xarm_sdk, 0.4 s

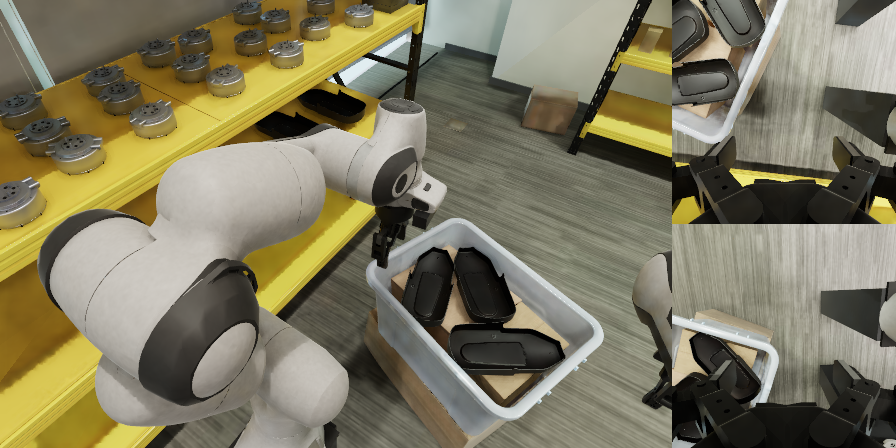R 330 -254 301, -2 2 -100, -100 4 2, 85. L 343 231 278, -2 -5 -100, -99 -10 2, 84. Camera -202 -15 959, 57 40 -72, 58 -82 -1
right.set_servo_cartesian([329.7, -253.6, 300.9, 178.6, 0.9, -92.2])
right.set_gripper_position(849)
left.set_servo_cartesian([343.3, 231.2, 278.5, 178.8, -3.0, -84.2])
left.set_gripper_position(843)

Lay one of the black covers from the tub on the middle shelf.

left.set_servo_cartesian([401.0, 200.8, 234.7, 176.5, -6.2, -68.3])
left.set_gripper_position(783)
